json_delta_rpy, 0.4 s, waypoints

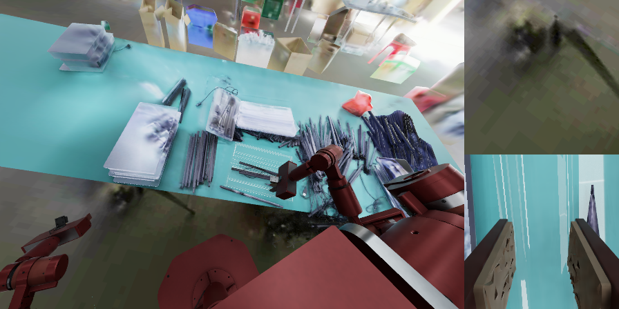R 323 -406 65, 12 16 -98, 75 -66 -2, 22. L 550 394 -26, 61 -1 -79, 0 -100 2, 74. Base. Head -28 60. Camera 218 -37 742, 42 -34 -84, -44 -89 13

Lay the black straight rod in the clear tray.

{"right": {"position": {"x": 14.8, "y": 86.1, "z": 7.1}, "rotation": {"roll": -7.7, "pitch": 5.8, "yaw": -2.2}, "grip": 0.29}, "left": {"position": {"x": -0.5, "y": 0.6, "z": -0.1}}, "base": {"forward": 0.1, "left": 0.1, "turn_left": 0.2}}
